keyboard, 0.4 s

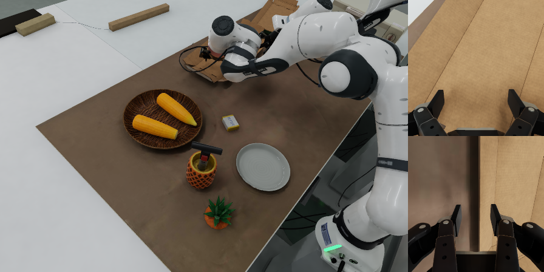R 337 709 1025, -43 88 19, -73 -46 50, 42. L 154 732 985, 9 82 56, 99 0 -16, 88. Camera 761, 11 79 61, 99 -13 0

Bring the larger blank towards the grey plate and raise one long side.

-
